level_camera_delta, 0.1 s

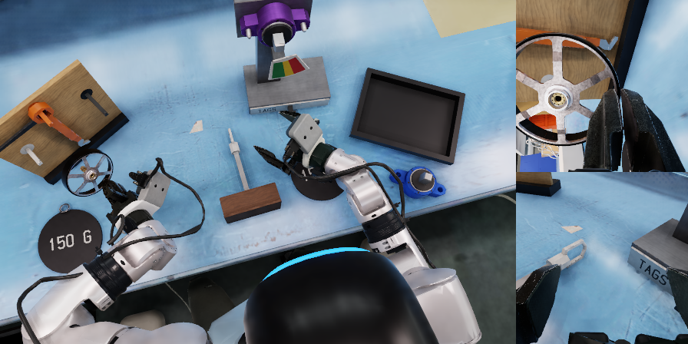R 27 661 276, -79 28 55, 56 -3 83, 82. L -273 639 163, -64 33 69, 37 92 -9, 3. Camera 720, 0 96 28, 100 0 0

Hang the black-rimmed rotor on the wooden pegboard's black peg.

L515501531509512520497
